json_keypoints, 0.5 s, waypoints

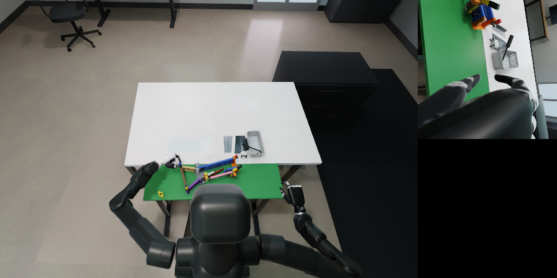R 314 -377 172, 76 39 -52, 61 -14 78, 21, tips 2 92 166, 2 133 185, -10 96 122, -27 101 119, -48 106 117. L 507 181 88, -19 -71 -68, 97 -25 0, 13, tips -4 107 162, -3 142 170, 7 110 114, 24 113 115, 42 111 114. Camera -88 40 1249, 56 -3 -83, -4 -100 1
{"right": {"points": [223.3, -423.7, 234.3, 301.9, -373.7, 155.9, 327.1, -379.6, 188.3], "thumb": [2.5, 91.7, 166.2], "index": [1.6, 133.3, 184.6], "middle": [-10.4, 95.9, 121.6], "ring": [-27.3, 101.2, 119.3], "little": [-47.8, 105.9, 117.5]}, "left": {"points": [529.7, 266.7, 169.0, 523.3, 177.2, 87.7, 491.6, 185.5, 87.6], "thumb": [-4.2, 107.1, 162.0], "index": [-2.9, 142.3, 170.4], "middle": [6.6, 109.7, 114.2], "ring": [24.3, 112.5, 115.4], "little": [42.3, 110.6, 113.6]}}

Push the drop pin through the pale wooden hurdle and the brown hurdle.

{"right": {"points": [223.1, -423.8, 234.1, 300.5, -373.4, 154.0, 328.2, -380.0, 189.8], "thumb": [2.5, 91.8, 166.2], "index": [1.6, 133.0, 184.6]}, "left": {"points": [528.9, 265.6, 157.1, 515.7, 178.7, 74.8, 496.4, 183.8, 74.9], "thumb": [-4.2, 106.7, 162.1]}}
